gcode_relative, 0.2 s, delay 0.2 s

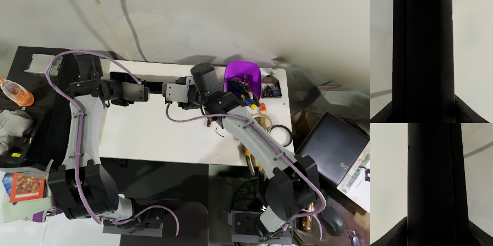R 422 95 311, 50 58 -64, 80 -2 61, 44. L 418 236 315, 52 -46 -72, -81 -1 -58, 42. Camera 56 58 1003, 33 1 -94, 6 -100 1

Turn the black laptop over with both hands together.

T1 G91 G1 X-9.8 Y0.0 Z-8.2 A0.5 B-3.9 C-0.5 S4.4
T2 G91 G1 X-10.0 Y0.0 Z-7.9 A0.3 B-3.9 C-0.2 S0.0
